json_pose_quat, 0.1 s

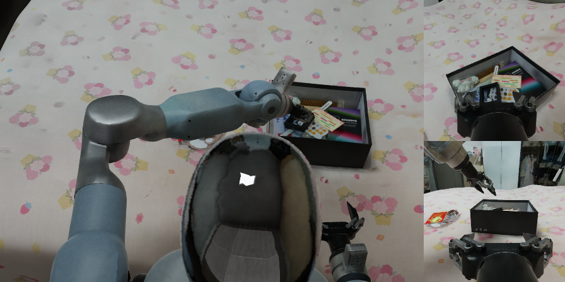R 418 -209 147, 95 14 -29, 15 -99 0, 104. L 699 -133 177, 58 -40 -71, -57 -82 0, 81. Camera -176 15 1175, 59 7 -81, 12 -99 0
{"right": {"position": [0.418, -0.209, 0.147], "rotation": [0.044, -0.801, -0.058, -0.594], "gripper": 0.104}, "left": {"position": [0.699, -0.133, 0.177], "rotation": [0.114, 0.882, -0.275, 0.366], "gripper": 0.081}}

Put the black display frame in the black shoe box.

{"left": {"position": [0.687, -0.130, 0.200], "rotation": [0.117, 0.880, -0.279, 0.367], "gripper": 0.083}}
